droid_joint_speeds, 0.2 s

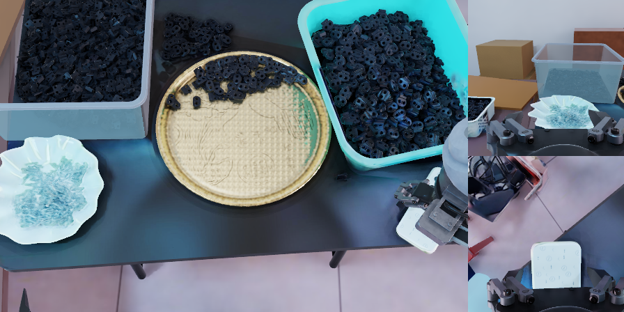R joints 58 18 -126 104 -10 4 -53, 355 -443 19, 5 -7 -100, 81 58 0, 88. L joints 100 -76 -32 -129 -11 14 2, 416 194 144, 95 -18 -25, -18 -98 2, 90. Camera 165 -58 915, 40 -13 -90, -31 -95 0

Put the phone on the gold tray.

[-0.08, 0.04, 0.01, -0.03, 0.00, -0.02, 0.08, 0.06, 0.00, 0.00, 0.00, 0.00, 0.00, 0.00, 0.00, 0.00]
